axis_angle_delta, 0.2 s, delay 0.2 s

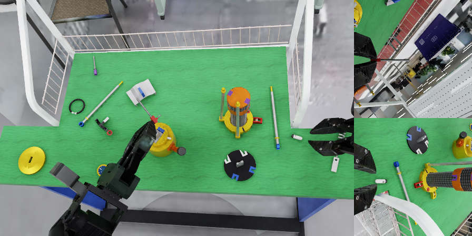R 457 -367 61, 19 66 -73, 96 -28 -1, 22. L 432 5 172, 92 -38 -6, -22 -66 72, 5. Camera 160 -200 874, 38 19 -91, 10 -98 -16

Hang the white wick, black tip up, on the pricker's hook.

right position: 0.3 -0.7 -0.3; rotation: 0.06 -1.00 0.02 0.5; gripper: 2.2
left position: 0.0 0.0 0.0; rotation: 0.28 0.56 0.78 0.1; gripper: 0.0
